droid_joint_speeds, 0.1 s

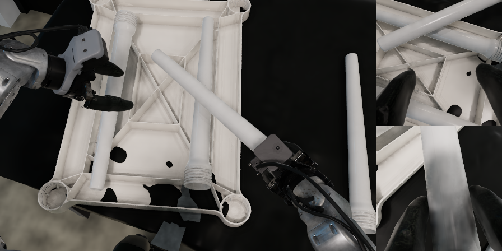R joints -47 -60 49 -20 32 45 16, 339 -111 120, 58 36 -73, 81 -37 46, 38. L joints -51 77 -30 7 -45 45 -59, 335 180 198, 41 -64 -65, -79 -60 9, 59. Camera 89 -38 714, 39 15 -91, 35 -94 0

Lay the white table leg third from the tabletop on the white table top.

[0.03, -0.03, 0.26, -0.04, -0.52, -0.64, 0.09, 1.00, -0.32, -0.18, -0.30, 0.20, 0.35, -0.33, -0.58, 0.16]
